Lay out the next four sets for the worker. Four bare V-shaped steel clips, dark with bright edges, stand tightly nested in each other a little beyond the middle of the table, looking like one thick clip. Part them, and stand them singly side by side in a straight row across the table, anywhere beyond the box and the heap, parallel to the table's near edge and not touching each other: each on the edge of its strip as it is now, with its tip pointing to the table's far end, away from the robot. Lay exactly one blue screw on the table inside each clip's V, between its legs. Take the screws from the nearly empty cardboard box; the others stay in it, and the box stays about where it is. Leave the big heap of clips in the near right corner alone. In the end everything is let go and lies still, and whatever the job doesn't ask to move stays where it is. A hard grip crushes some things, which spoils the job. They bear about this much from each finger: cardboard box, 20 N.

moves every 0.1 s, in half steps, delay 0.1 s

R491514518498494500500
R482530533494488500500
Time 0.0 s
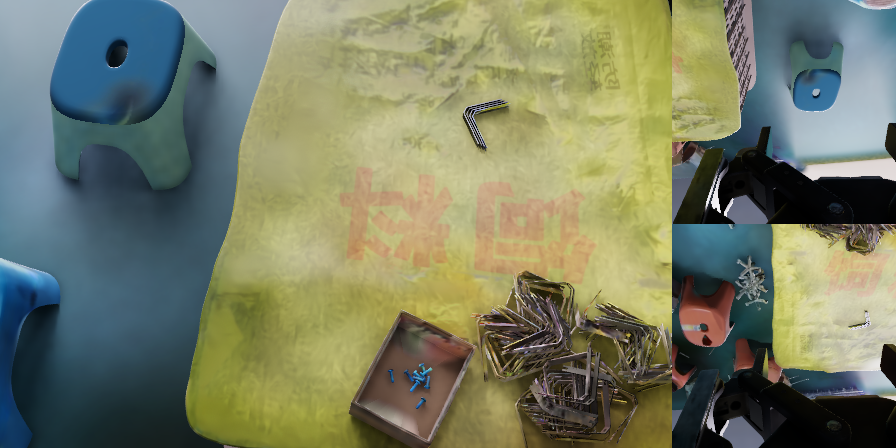C565 R592644314505588547400502506088e570599166 L413640326504588548400501507088e418600176

R466554562490478499500
R453574587486468501500
R441594613482462501500
R435606628480456503500
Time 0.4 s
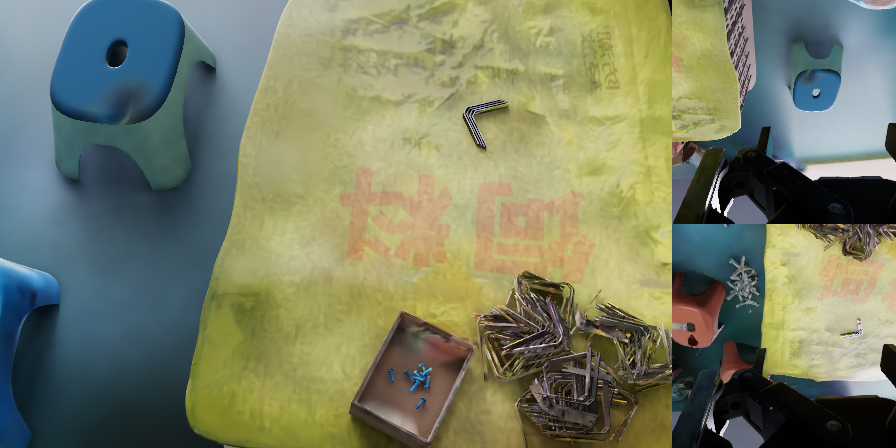C565 R587651320502590544400504496088e574592174 L413640326504588548400501507088e418600176

R434606638478454503500
R434606642476454501500
R435604647478456499500
R435604647478456497500
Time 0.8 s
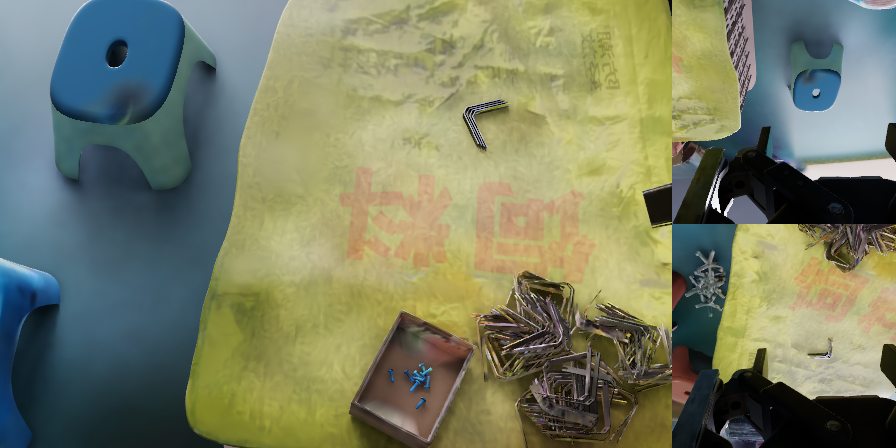C565 R578668336493594534404503473088e580578199 L413640326504588548400501507088e418600176

R435604647480456495500
R437604647480456493500
R437604647482456493500
R437606649484456491500
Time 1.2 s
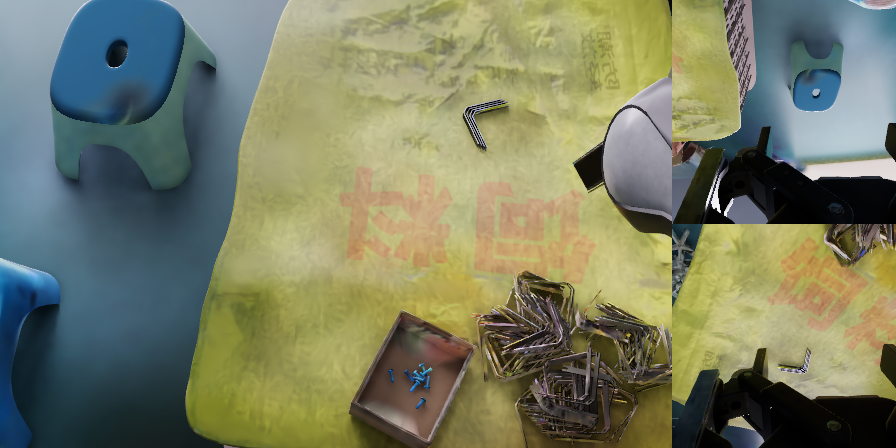C565 R568684354490597521412501452088e577574232 L413640326504588548400501507088e418600176

R437608647484456491500
R436608643483456489500
R432606640483456489500
R428606640482454491500
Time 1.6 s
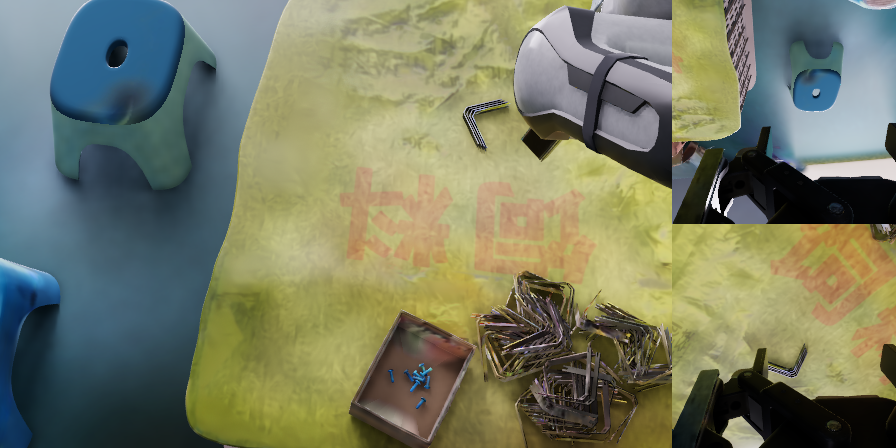C565 R560700373493599512425503434088e567582260 L413640326504588548400501507088e418600176

R428608638484454491500
R432612634484456491500
R452614609488464493500
R469616584490472493500
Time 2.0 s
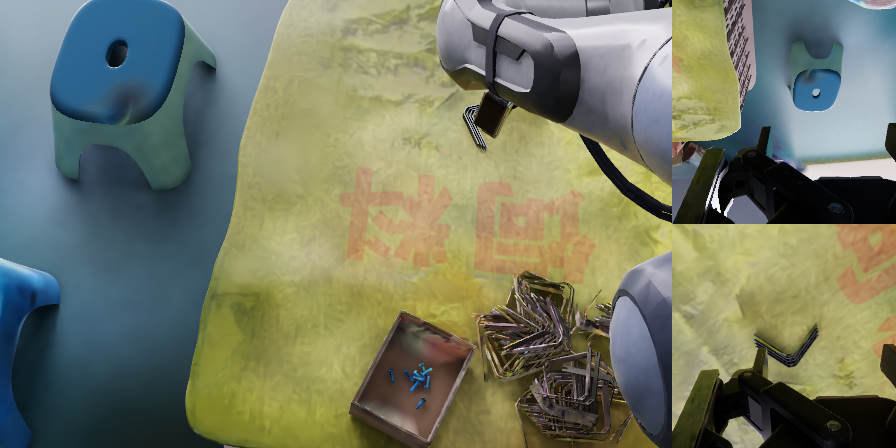C565 R549717390498600503441501419088e559597281 L413640326504588548400501507088e418600176

R489596553494482496500
R500574532496490498500
R505536520498494500500
R503508516
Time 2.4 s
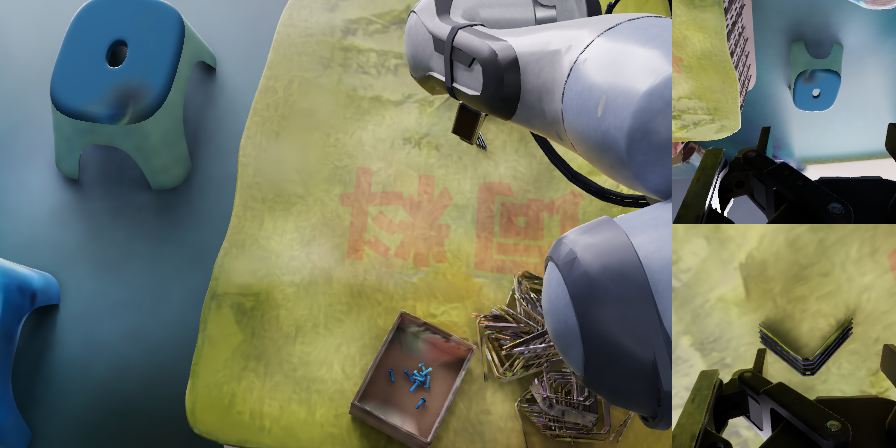C565 R546733397500600499448500415088e555611292 L413640326504588548400501507088e418600176

R501492514
R501488510
R500490508
R502494504
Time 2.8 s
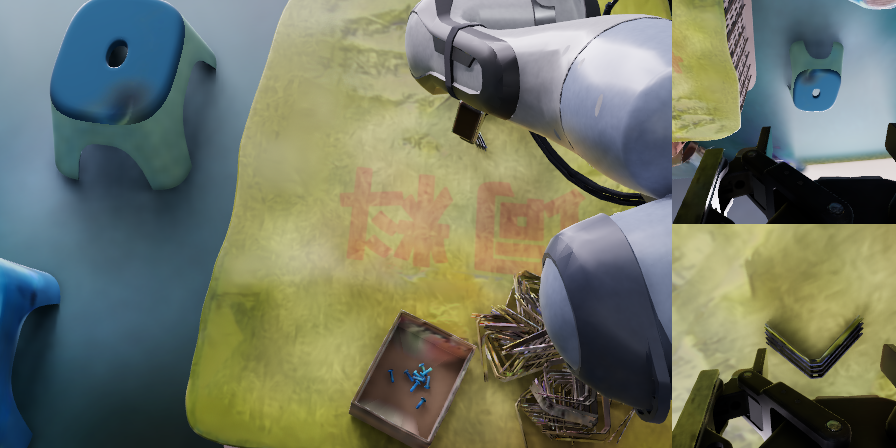C565 R546734399500600500448500414088e556613293 L413640326504588548400501507088e418600176

R502496500
R502498498
R502500496
R500500496
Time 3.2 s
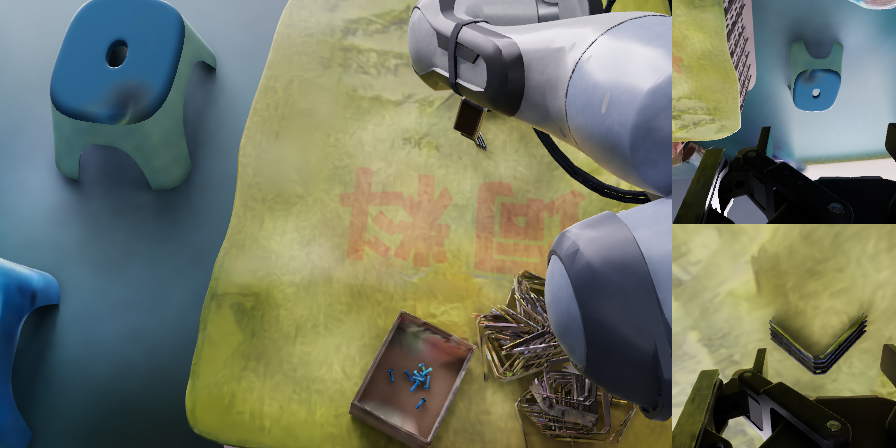C565 R546733399499600500449500414088e556613293 L413640326504588548400501507088e418600176

hold
hold
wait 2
R502508500500494500500
R504514502500490500500
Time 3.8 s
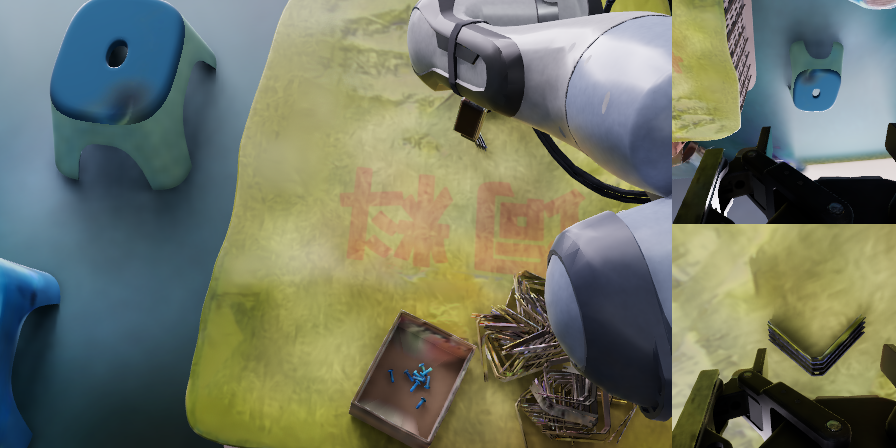C565 R546733399500600500450499414088e556613294 L413640326504588548400501507088e418600176

R506518502500488500500
R504524502500492500500
R504528504
R502528504
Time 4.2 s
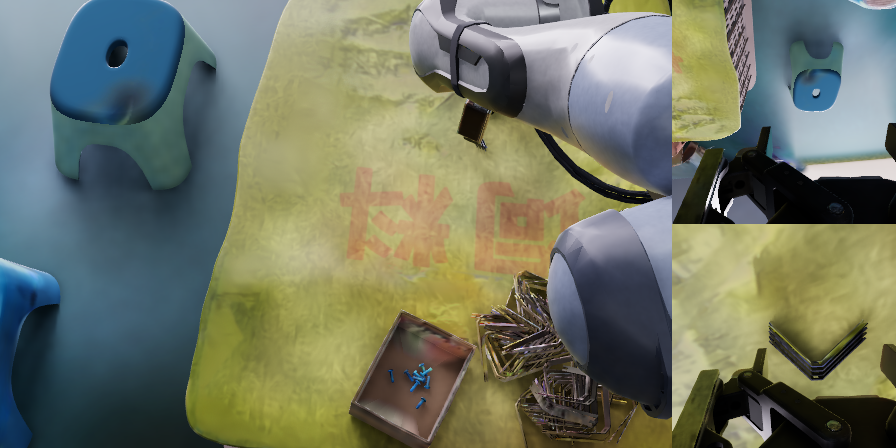C565 R547735398500600499454499411088e557613294 L413640326504588548400501507088e418600176

R500526506
R499524510
R499520512
R499516514
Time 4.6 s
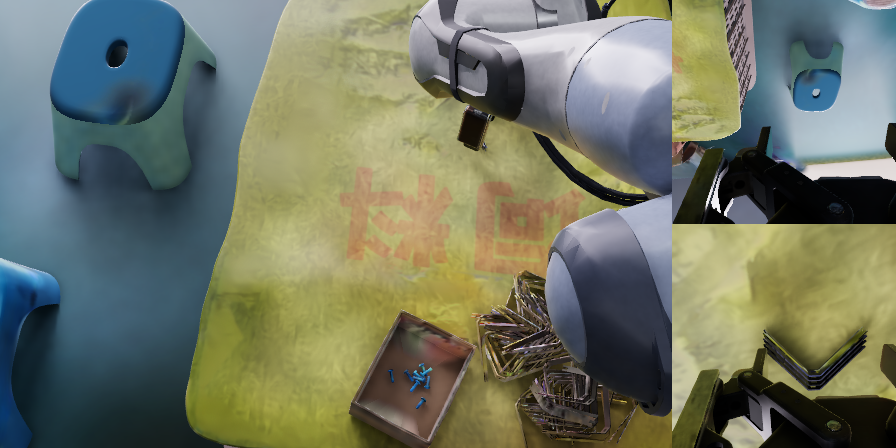C565 R547737397500600498454498411088e557614294 L413640326504588548400501507088e418600176

R499512514
R499512514
R501512514
R501510512
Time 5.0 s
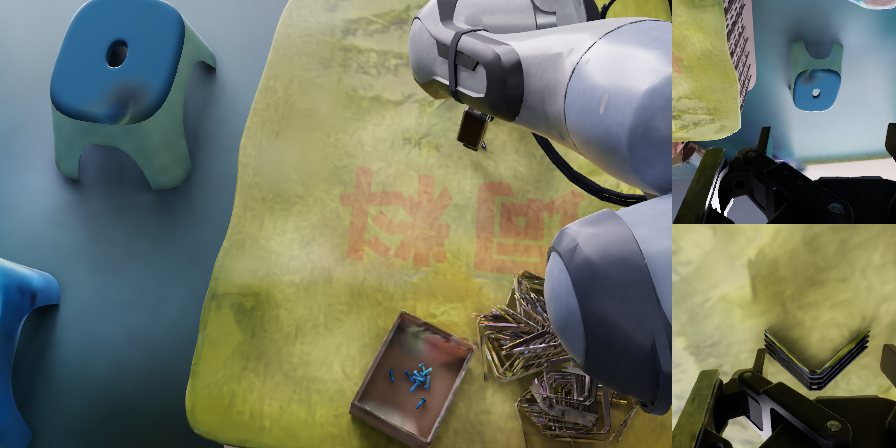C565 R547737398500600498454498411088e557615295 L413640326504588548400501507088e418600176

R502510508
R500506504
hold
hold
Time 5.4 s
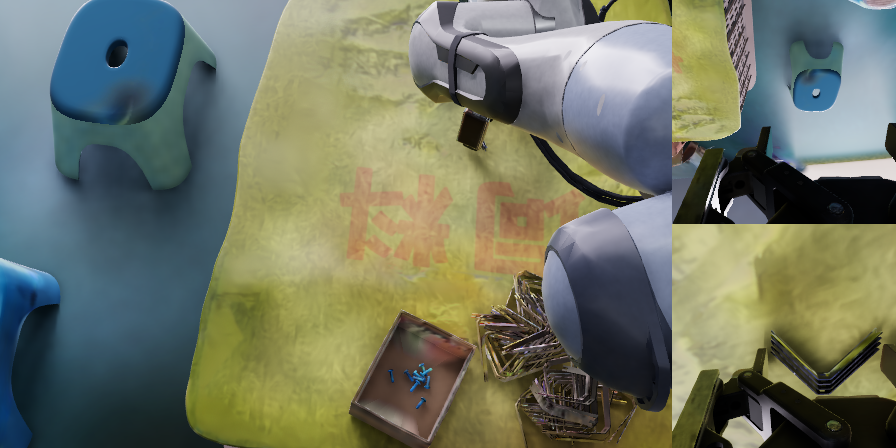C565 R547739399500600499454499411088e557616295 L413640326504588548400501507088e418600176

R498494500
R500496498
R500496496
R500498496
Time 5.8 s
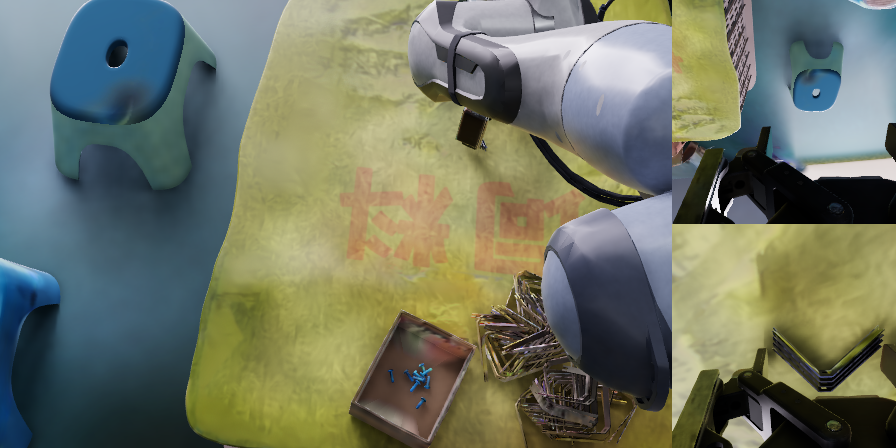C565 R547739400500600500454500411088e557616295 L413640326504588548400501507088e418600176

R500498496
R500498496
R500498496
R500498496
R500498494
R500496494
R500496494
R500496494
R500496494
R500496494
R500496494
R500496494
R502496494
R500498494
R500498496
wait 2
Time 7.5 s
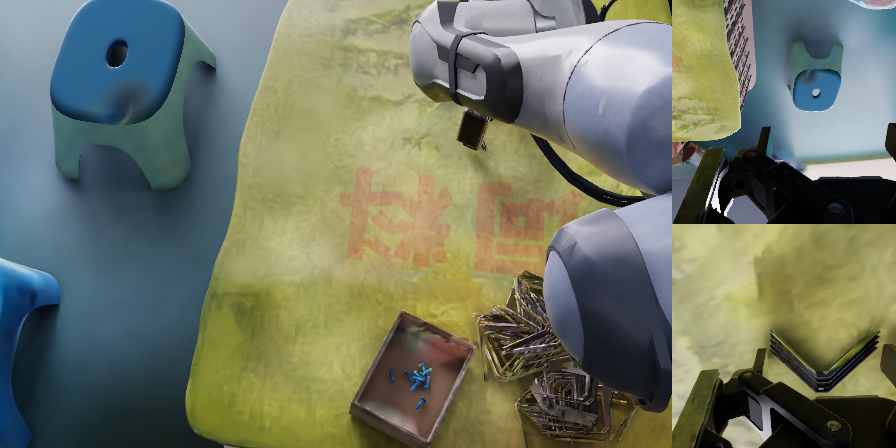C565 R547739399500600500454499411088e557616295 L413640326504588548400501507088e418600176

hold
hold
R500502500500500500476
R500502500500502500476
R500500500500502500477
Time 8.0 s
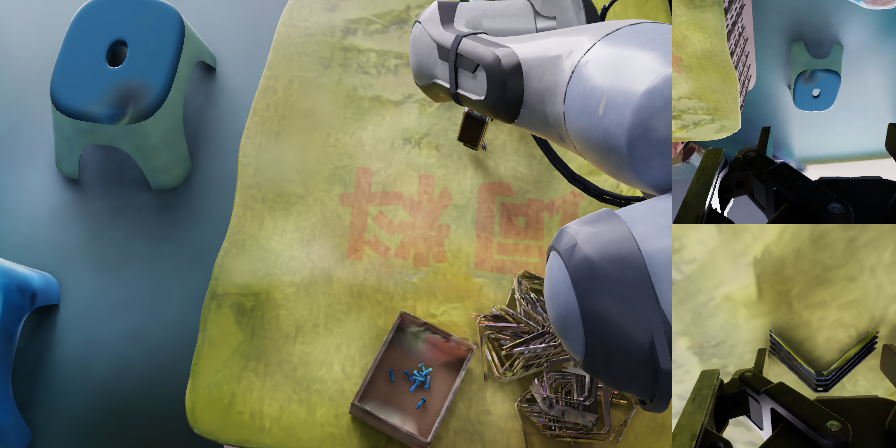C565 R547738399500600500454499411082e557615295 L413640326504588548400501507088e418600176

R500502500500502500486
R498492500500500500486
R496480502500500500486
R494458504500506500490
R492440506500512500490
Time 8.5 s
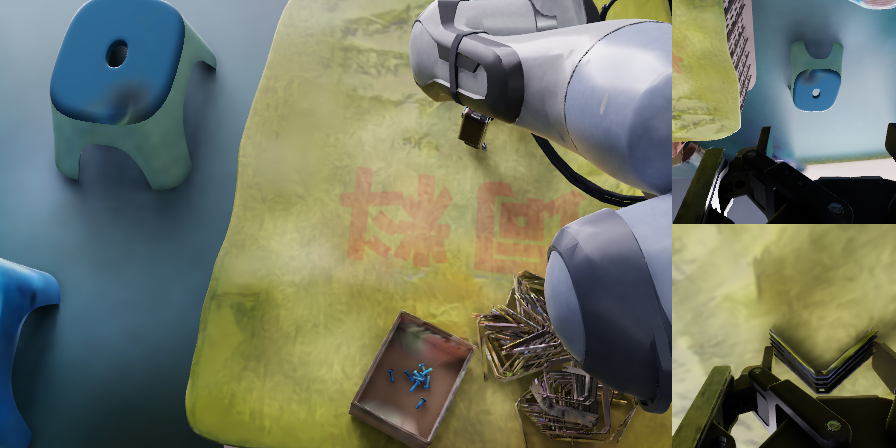C565 R547738399500600499454499411078e557615295 L413640326504588548400501507088e418600176

R509436482500536498490
R526442461500558498490
R550462435500576498490
R563480413500586498490
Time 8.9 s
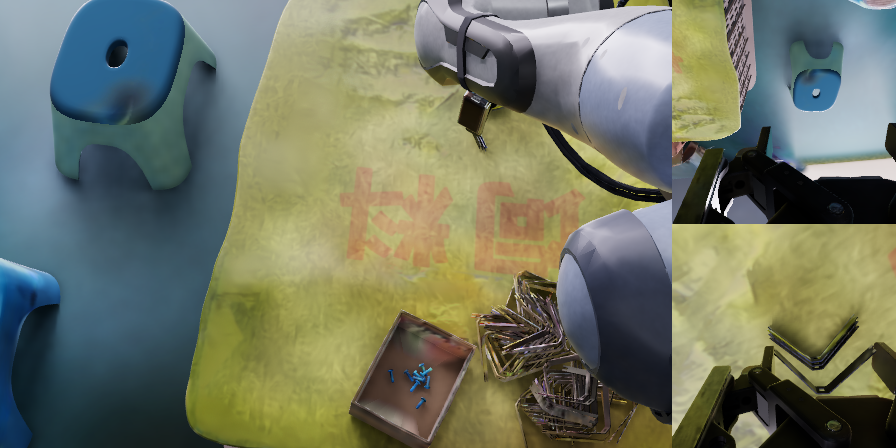C565 R549730397500600499439499421078e558610291 L413640326504588548400501507088e418600176

R568490406502592500490
R566494404504596502490
R562496405506596502490
R559494409506596502490
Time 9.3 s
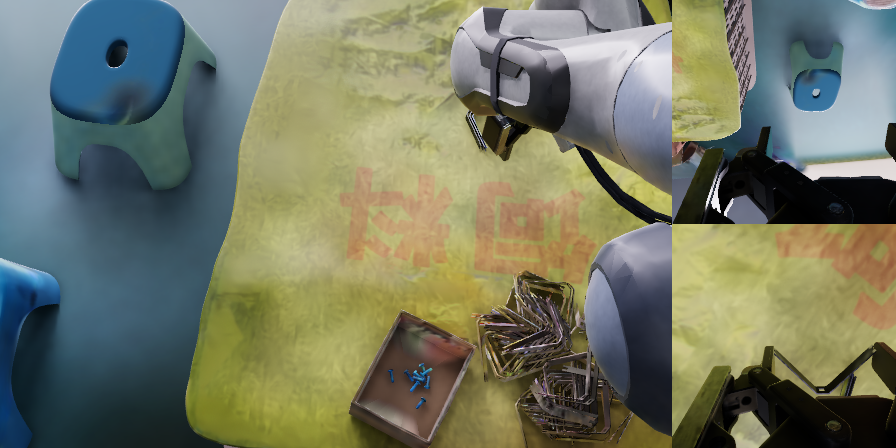C565 R560729384501600497411500455078e559600284 L413640326504588548400501507088e418600176

R551504421506590502490
R542514434506582502490
R524528461506558502490
R511538487508538502490
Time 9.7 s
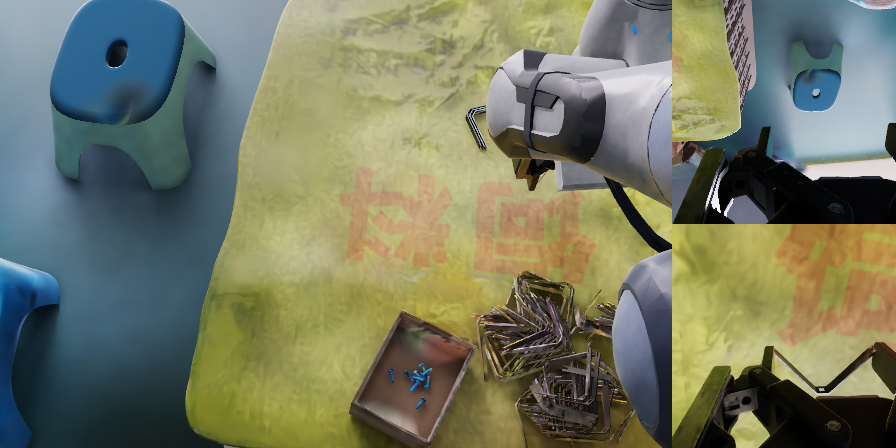C565 R569731370501600497400501496078e559595279 L413640326504588548400501507088e418600176

R500534504508522500490
R497528516508514500490
R495520522506510500490
R495516526506508500490
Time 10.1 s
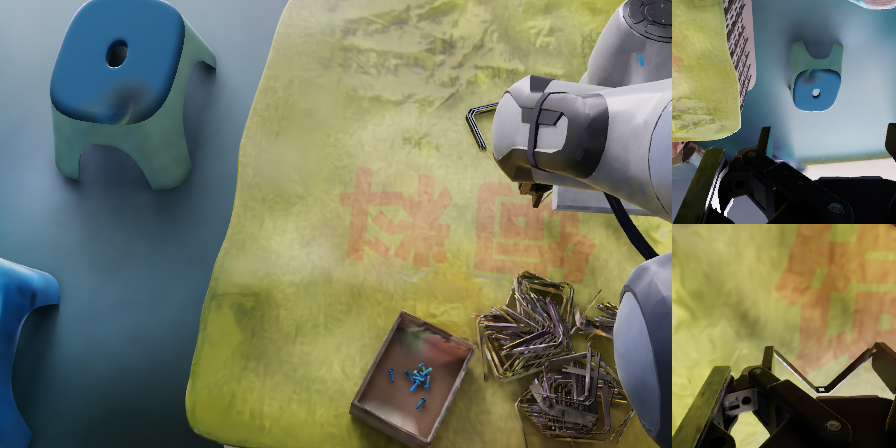C565 R570735366500600497400500506078e559594278 L413640326504588548400501507088e418600176

R494512528506508500490
R494510530506506500490
R494510530506506500490
R494510530506506500490
R497510526506506500490
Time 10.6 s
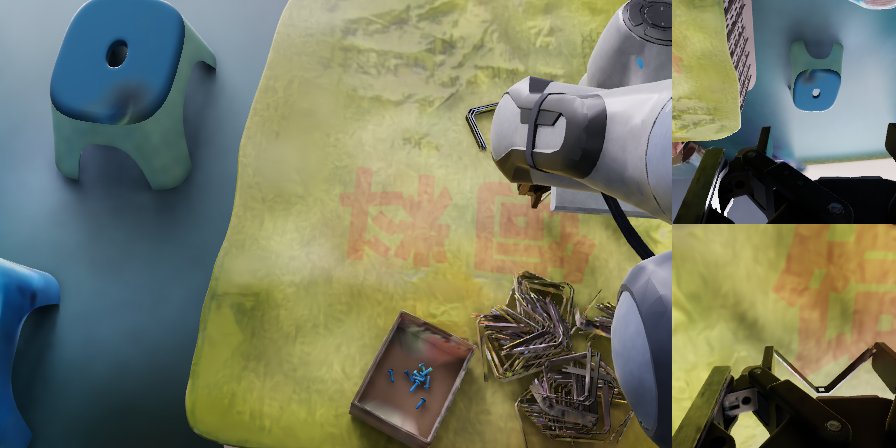C565 R570735367500600498400500507078e559595279 L413640326504588548400501507088e418600176

R499508522
R503506514
R504502508
R504498504
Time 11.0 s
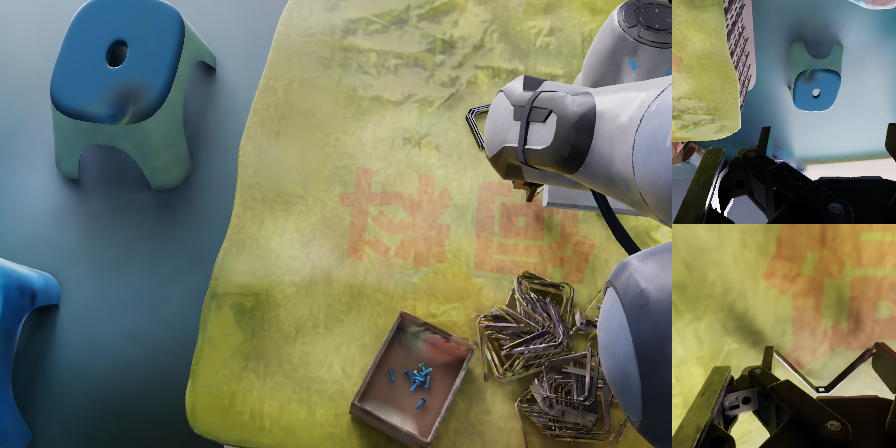C565 R569737369500600500400500509078e558596280 L413640326504588548400501507088e418600176

R504496500
R502494498
R500496496
R498496496
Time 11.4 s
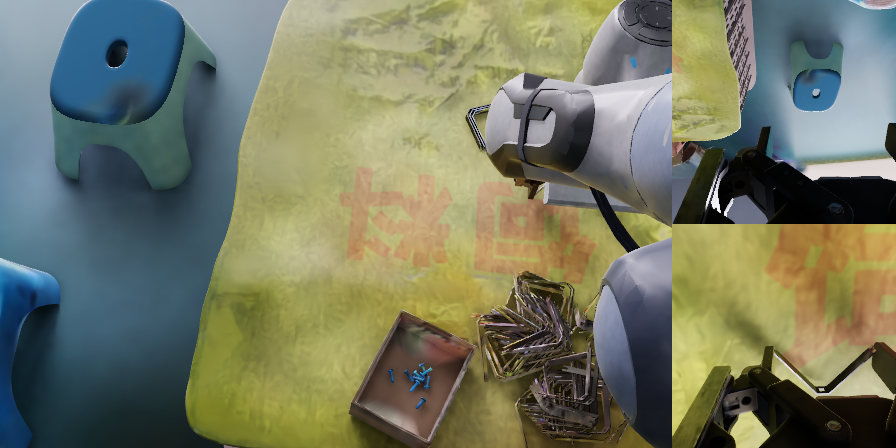C565 R570737370500600500400500509078e558597281 L413640326504588548400501507088e418600176

R498498494
R498498494
R498498494
R498498494
R498498494
R498498494500500500514
R498498494500500500510
R500498494500500500510
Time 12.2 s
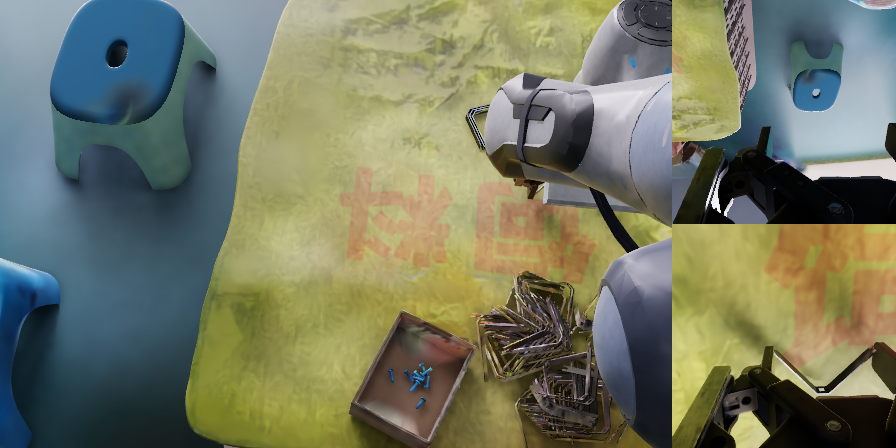C565 R570737370500600500400500509081e558597281 L413640326504588548400501507088e418600176

R500496496
R498478498500498500500
R496458502500494500500
R481454523500470500500
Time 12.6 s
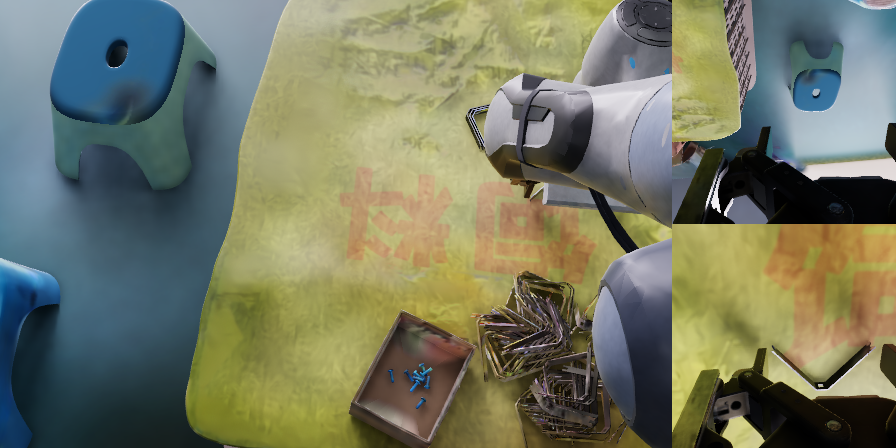C565 R569736370500600500400500509087e558596280 L413640326504588548400501507088e418600176

R468456540498444500500
R459468560498422498500
R456484574498412498500
R457496580498410496500
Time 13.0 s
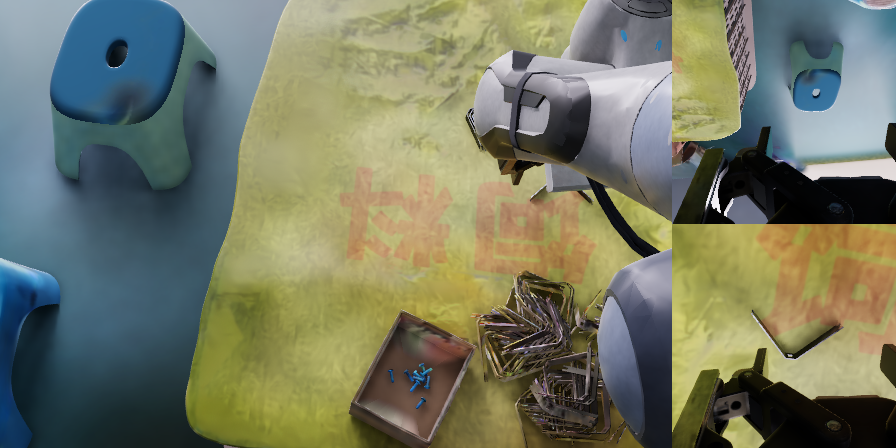C565 R563730375499600501401499485087e558595279 L413640326504588548400501507088e418600176

R463510586498410496500
R467520592498410496500
R469524594498408496500
R468526596498410494500
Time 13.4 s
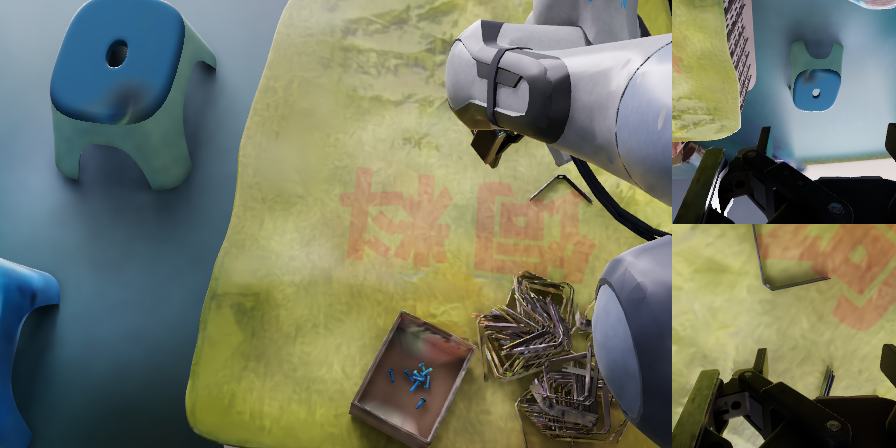C565 R554728384498600501417499444087e558599283 L413640326504588548400501507088e418600176

R466528596498410494500
R477536581498430496500
R488544565498450496500
R503540546498470496500
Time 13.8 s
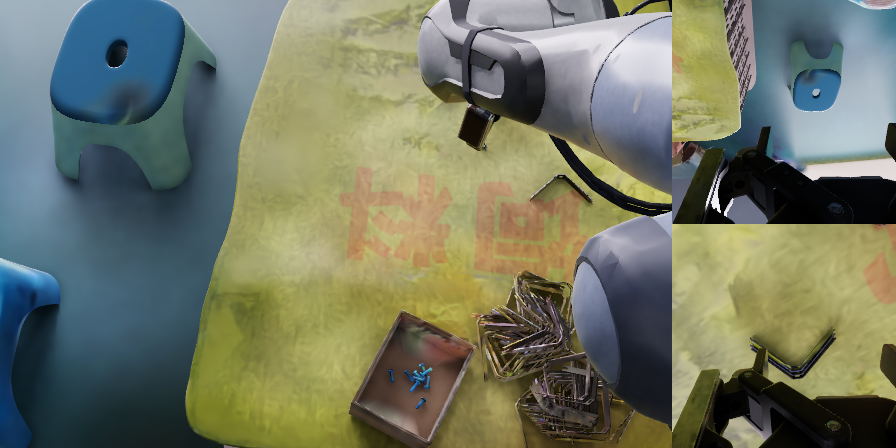C565 R547730394499600500445499416087e558606289 L413640326504588548400501507088e418600176

R512530533498482496500
R515520525500488498500
R517510521500492498500
R515508517500492498500
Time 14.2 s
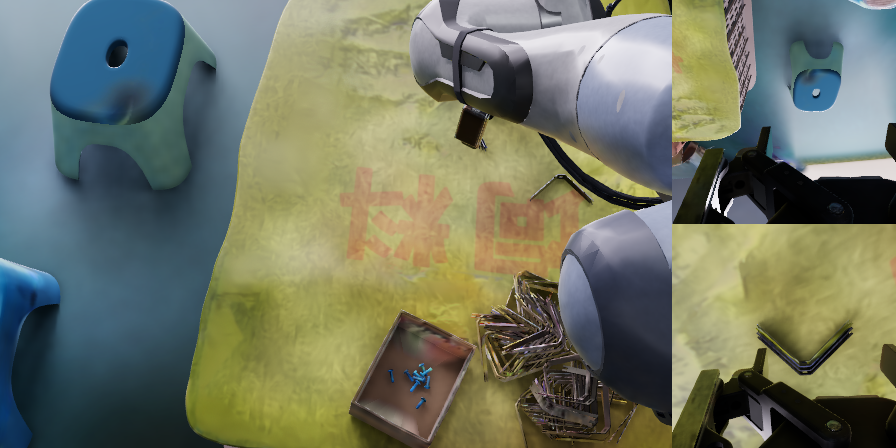C565 R546733396499600500451500413087e558610292 L413640326504588548400501507088e418600176

R515508517500492498500
R513510515498494498500
R509510511
R504508508
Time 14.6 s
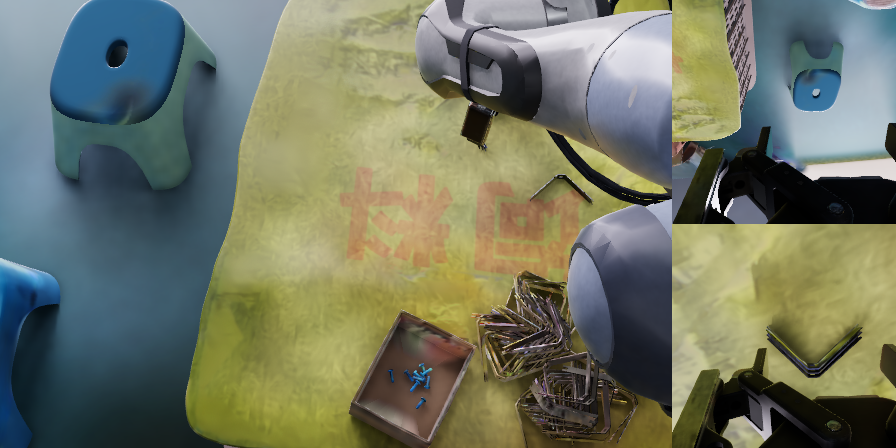C565 R548733398500600500454500411087e559611293 L413640326504588548400501507088e418600176

R498506504
R496502500
R496498498
R498496496
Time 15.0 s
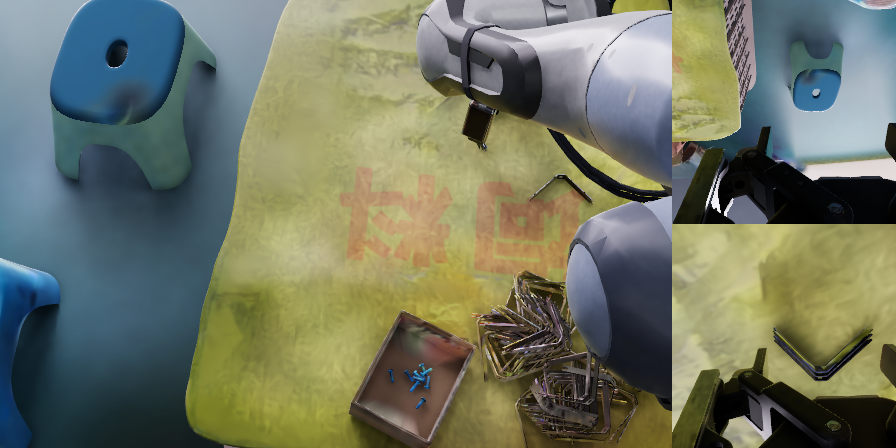C565 R548735399500600499455500411087e560613294 L413640326504588548400501507088e418600176

R500496496
R500496496
R500496496
R500496496
R500496496
R500496496
R500504496
R500510496500502500500
R500514496
R500520496
R500526496
R500524496
R498524498
R498524500
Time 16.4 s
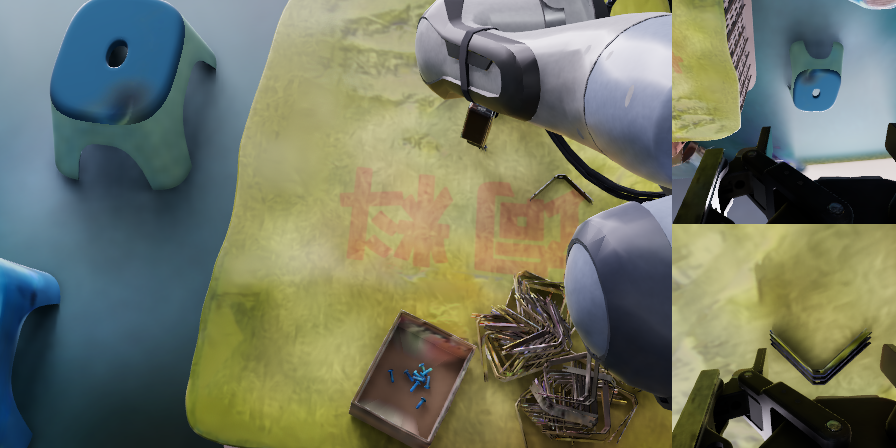C565 R548736398500600499455499411087e560614295 L413640326504588548400501507088e418600176

R498520502
R498518504
R498514504
R498514506
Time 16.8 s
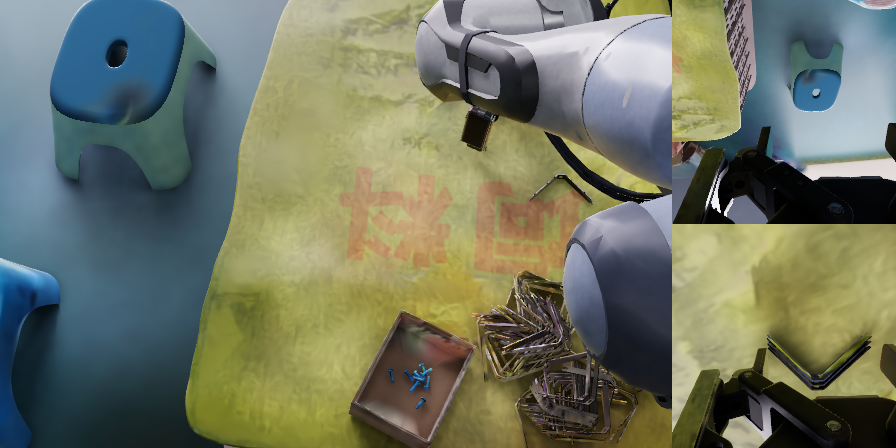C565 R548737398500600498455498411087e560614295 L413640326504588548400501507088e418600176

R498512506
R498512506
R498512506
R498510504
R498506502
hold
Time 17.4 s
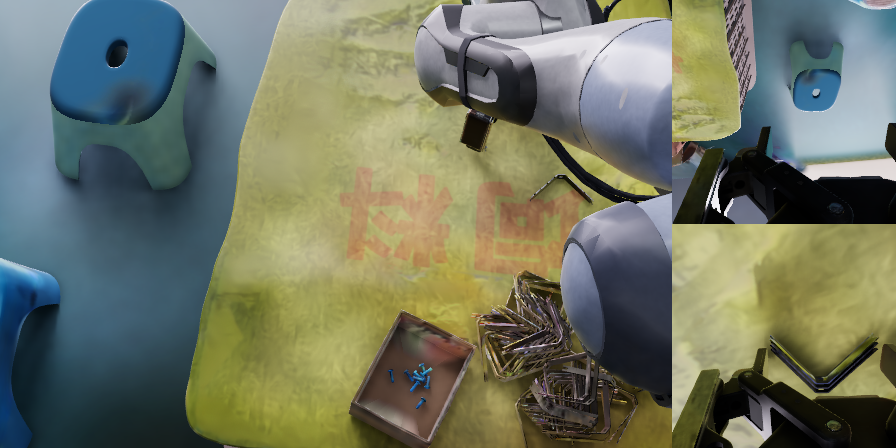C565 R548739398500600499455499411087e559615295 L413640326504588548400501507088e418600176

hold
R498496498
R498496498
R498496498
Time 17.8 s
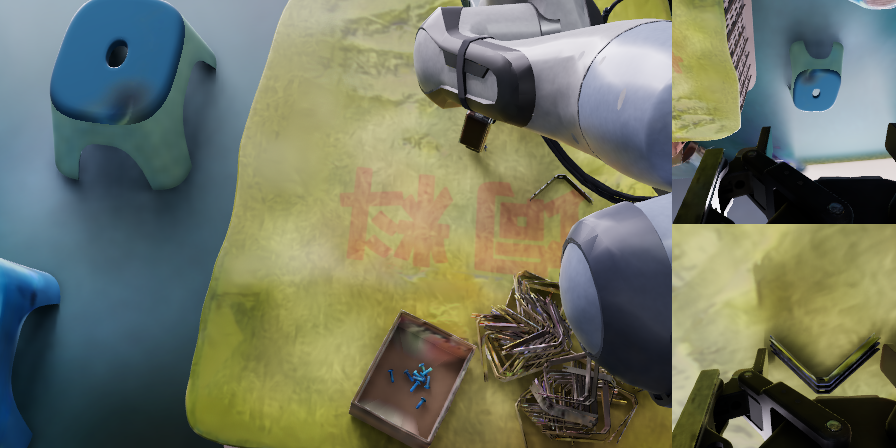C565 R548739399500600499454500411087e559615295 L413640326504588548400501507088e418600176

R498496498
R498496498
R498496498
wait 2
R500496498500502500476
R500496498500502500476
R500496498500502500477
R500500496500500500486
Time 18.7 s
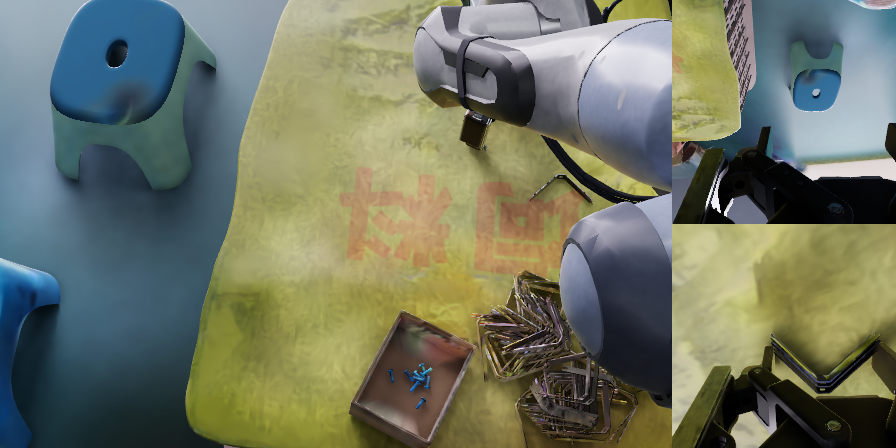C565 R548739399500600500453500412078e559615295 L413640326504588548400501507088e418600176

R498490496500500500486
R496478498500500500486
R494456494500510500490
R491440487500522500490
R490444459498548500490
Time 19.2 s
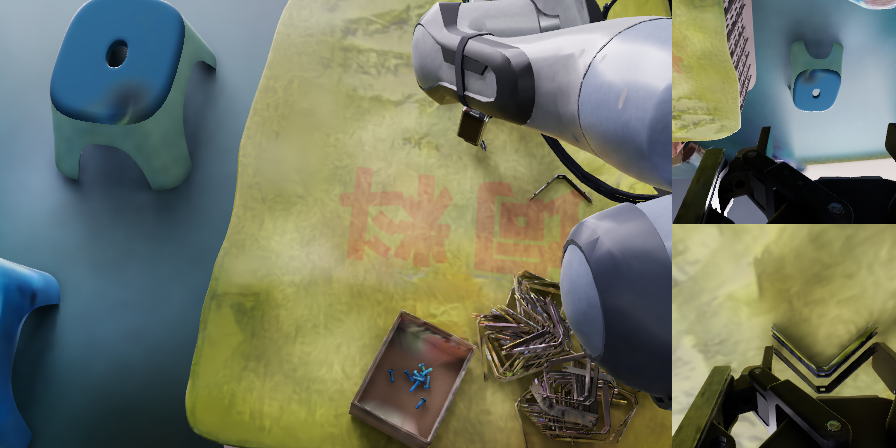C565 R547736399500600501451501413078e559614294 L413640326504588548400501507088e418600176

R494456434496570500490
R497474412496586500490
R498486404498592500490
R500494404500594500490
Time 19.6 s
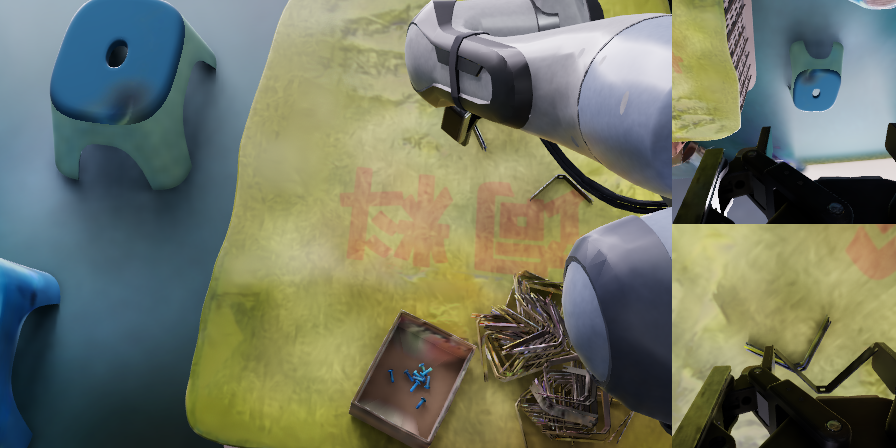C565 R545730392500600500423500436078e557607289 L413640326504588548400501507088e418600176

R500496404500594502490
R501504408500596502490
R501512414502596502490
R502526438502574500490
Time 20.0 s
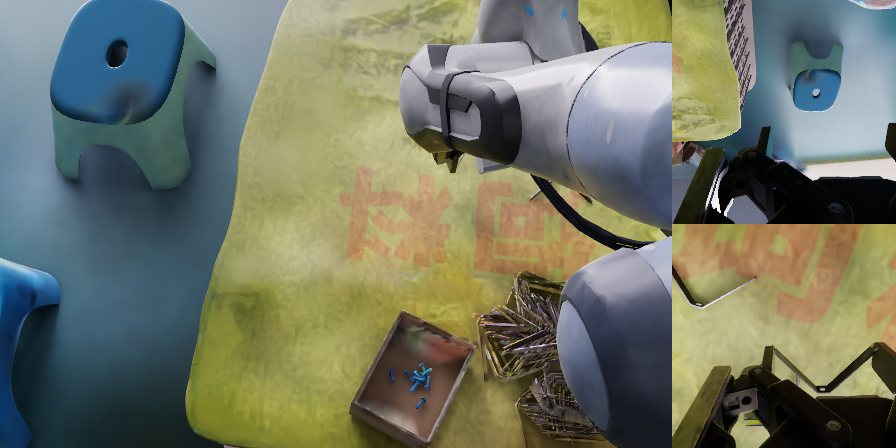C565 R544732378500600499402500481078e553600282 L413640326504588548400501507088e418600176

R502538462502550500490
R503536484502526500490
R504530500502512500490
R503520510502506500490
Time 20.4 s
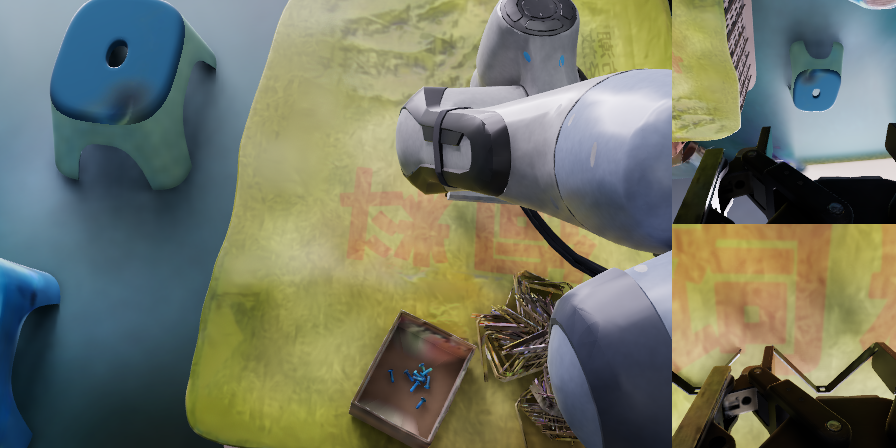C565 R544736371500600499400500507078e552598280 L413640326504588548400501507088e418600176

R503514516
R501512518
R501512518
R501512518
R501512518
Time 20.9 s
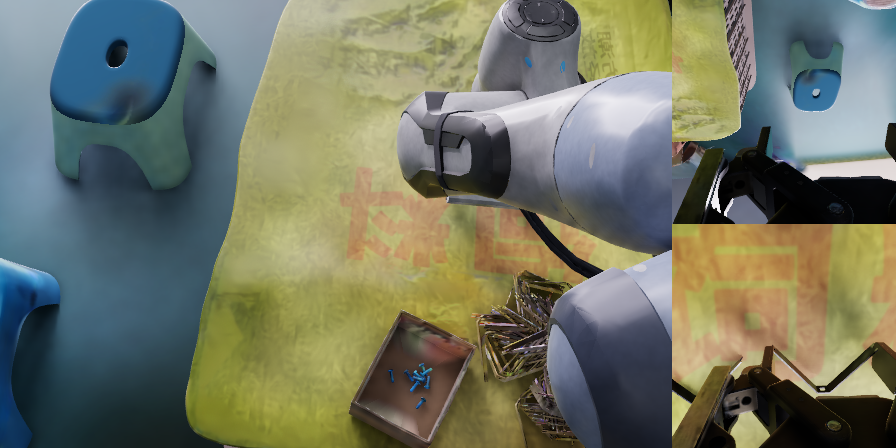C565 R544737370500600499400500509078e551598280 L413640326504588548400501507088e418600176

R503510516
R501508514
R499504512
R497502510
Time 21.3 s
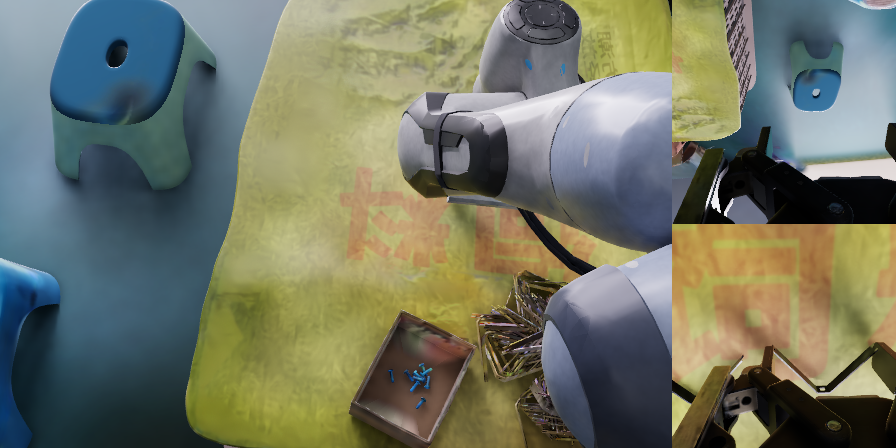C565 R544738371500600499401500510078e551599281 L413640326504588548400501507088e418600176

R498500504
hold
hold
R500498496
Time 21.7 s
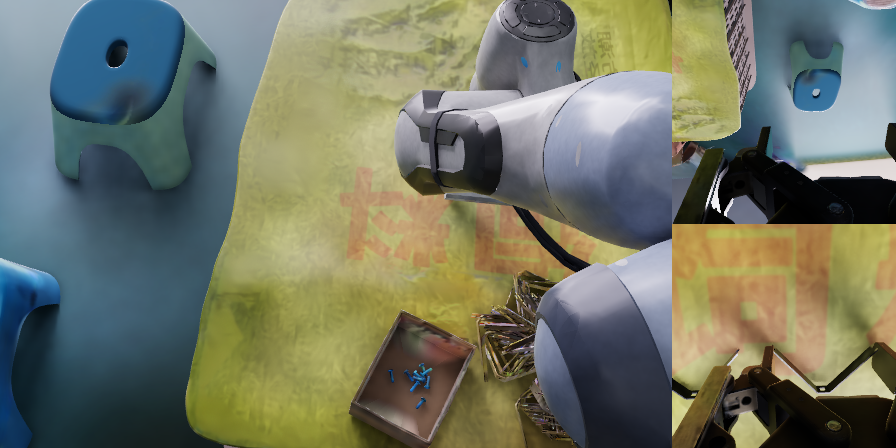C565 R544739373500600500400500510078e550600281 L413640326504588548400501507088e418600176

R500498496
R500498496
R500498496
R500498496
R500498496
R500498496
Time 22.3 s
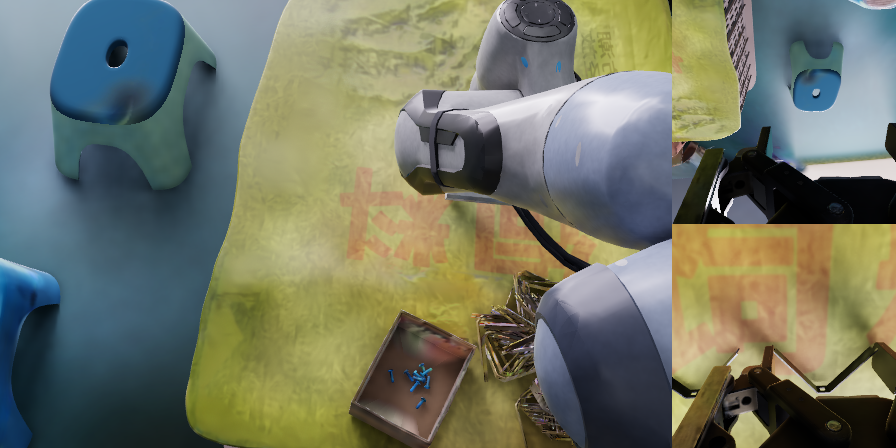C565 R544739373500600500400500509078e550600281 L413640326504588548400501507088e418600176

R500498496500500500514
R500498496500500500510
R500498496500500500510
R500498496
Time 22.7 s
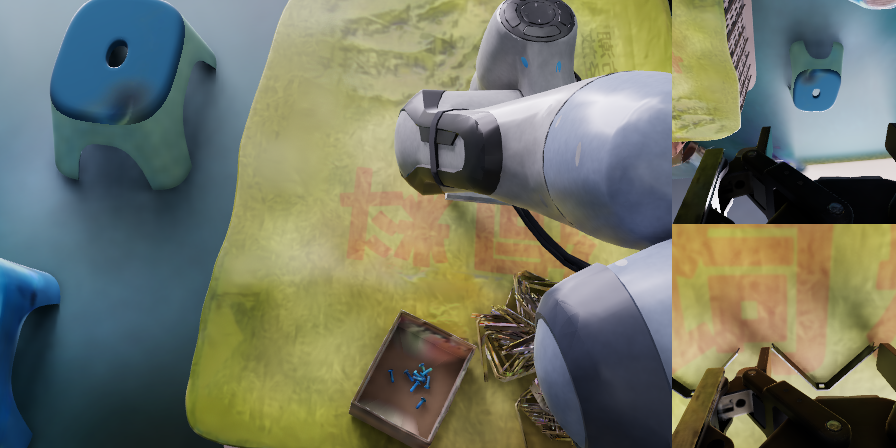C565 R544739373500600500400500509085e550600281 L413640326504588548400501507088e418600176

R500478496
R500458498
R503448514500476500500
R506442528500452500500
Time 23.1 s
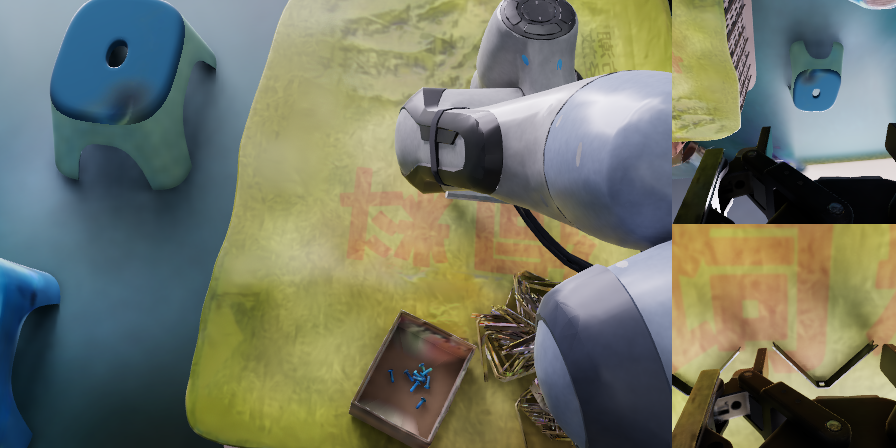C565 R544737373500600500400500508087e551599281 L413640326504588548400501507088e418600176

R511452547500432500500
R521468559500422498500
R524484567500418498500
R524496573500416496500
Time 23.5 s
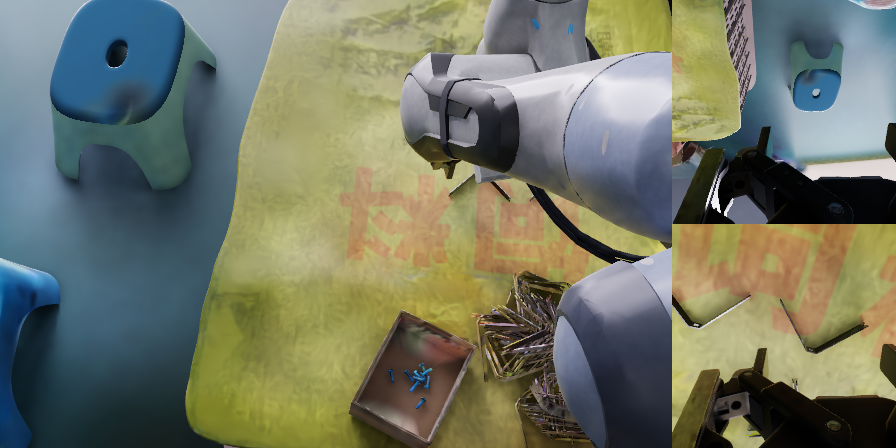C565 R544730378498600500403498475087e553598281 L413640326504588548400501507088e418600176

R521506579500416496500
R519514583500416496500
R519520585500414496500
R521522585502414496500
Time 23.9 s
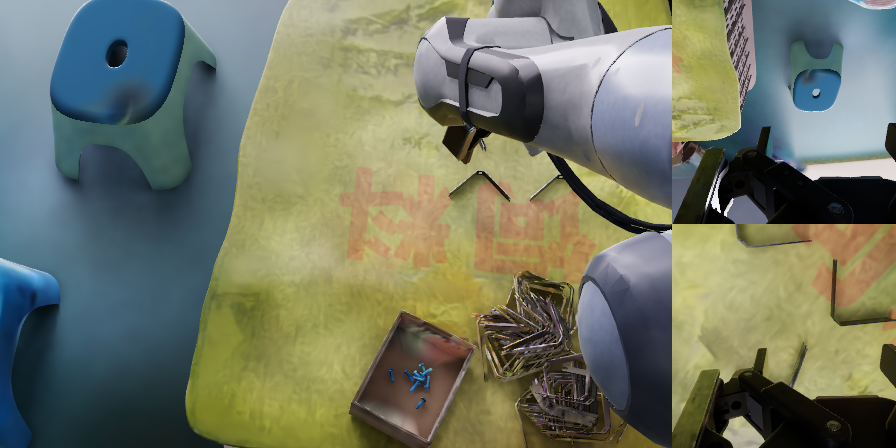C565 R546729386498600499424498436087e557602285 L413640326504588548400501507088e418600176

R520530573502434496500
R517538561502452496500
R514532543500474494500
R508522531500486496500
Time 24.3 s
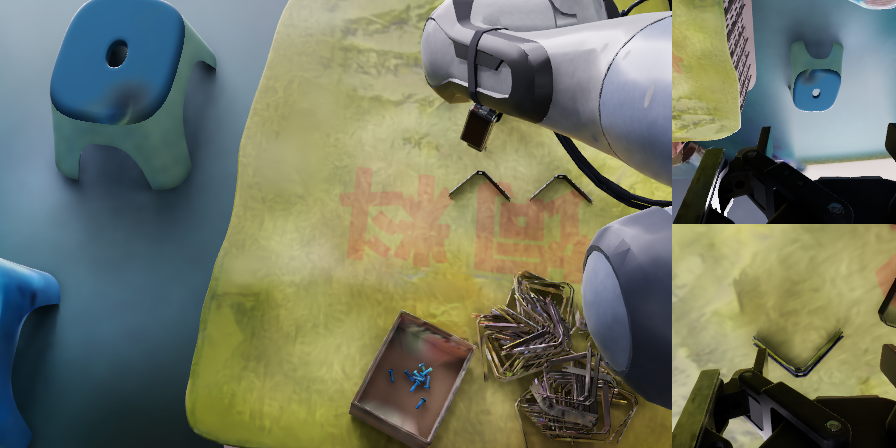C565 R548732394498600500449499414087e560608291 L413640326504588548400501507088e418600176

R507512522500494496500
R509504519
R511502517
R513502517
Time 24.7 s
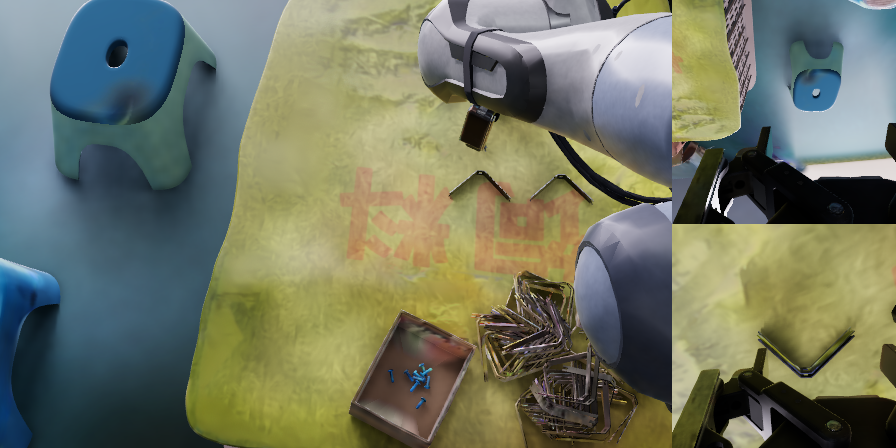C565 R548734396498600499452499412087e560610293 L413640326504588548400501507088e418600176

R511504515
R507506510
R504506506
R498504502
